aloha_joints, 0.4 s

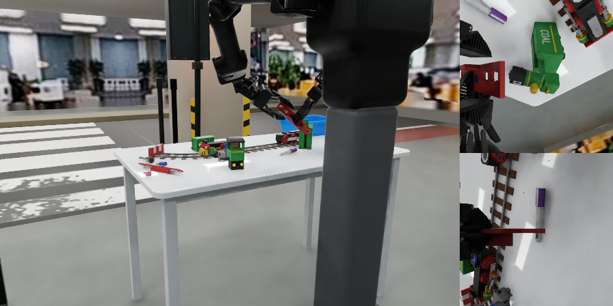R joints 93 -124 -57 -130 76 -6 43, 374 -80 151, 48 37 -79, -47 87 12, 5. L joints 81 162 36 -78 135 20 -42, 416 -57 185, -20 -85 -49, -49 -35 80, 50. Camera -729 828 344, 86 -46 -23, -47 -88 0
[1.414, 2.836, 0.633, -1.370, 2.356, 0.347, -0.740, 0.51, 1.622, -2.167, -0.995, -2.270, 1.320, -0.109, 0.751, 0.05]

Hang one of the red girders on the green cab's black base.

[1.442, 2.815, 0.686, -1.360, 2.326, 0.373, -0.715, 0.50, 1.622, -2.167, -0.995, -2.270, 1.320, -0.109, 0.751, 0.00]
